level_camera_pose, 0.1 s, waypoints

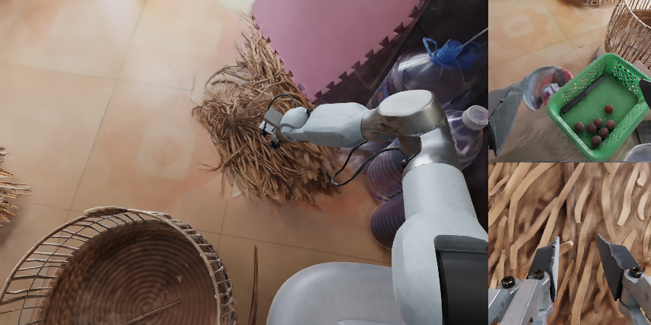R 104 1105 504, -17 96 24, 55 -11 83, 32. L -143 466 -758, -66 59 46, 58 1 81, 92. Camera 1189, 0 93 36, 100 0 0
R526776376483596524555489583032 L464617061434559546558501581092

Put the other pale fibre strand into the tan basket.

R527784375483596524555489583033
